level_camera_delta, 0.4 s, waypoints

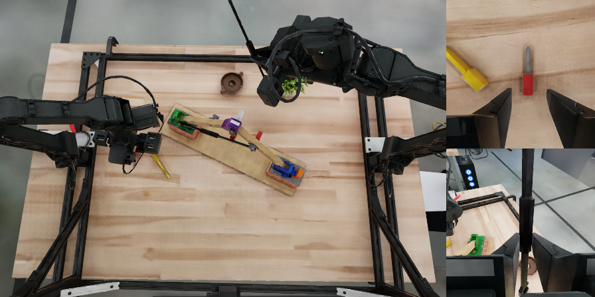R 75 574 340, -75 48 45, 48 -8 87, 13. L -274 876 204, -3 99 -16, -99 0 16, 36. Camera 913, 0 97 23, 100 0 0

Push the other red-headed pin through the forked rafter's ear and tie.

R500500500500500500487 L500520497500501500501
